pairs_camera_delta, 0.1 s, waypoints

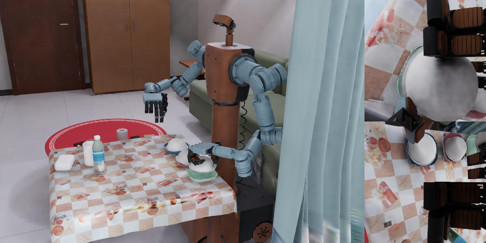R -130 -27 2067, 11 91 40, 25 -41 87, 97, tips -76 -57 119, -102 -167 116, -79 -180 112, -14 -81 60, 5 -92 52. L 110 210 1779, 9 95 31, -91 -5 41, 106, tips -72 52 118, -97 172 112, -72 181 110, -12 82 61, 8 92 54. Camera 894, 0 -94 -34

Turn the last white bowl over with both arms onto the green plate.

R: position x=+0 y=+0 z=+0 rotation rx=+0.1 ry=+0.1 rz=-0.1 grip=+4 thumb thumb_x=+0 thumb_y=-1 thumb_z=+0 index index_x=+0 index_y=+0 index_z=+0 middle middle_x=+0 middle_y=+0 middle_z=+0 ring ring_x=+0 ring_y=+0 ring_z=+0 little little_x=+0 little_y=+0 little_z=+0 | L: position x=+0 y=+26 z=+15 rotation rx=-0.2 ry=+0.1 rz=+0.7 grip=-48 thumb thumb_x=-1 thumb_y=+0 thumb_z=+0 index index_x=+0 index_y=+1 index_z=+0 middle middle_x=+0 middle_y=+1 middle_z=+0 ring ring_x=+0 ring_y=+0 ring_z=+0 little little_x=+0 little_y=+0 little_z=+1
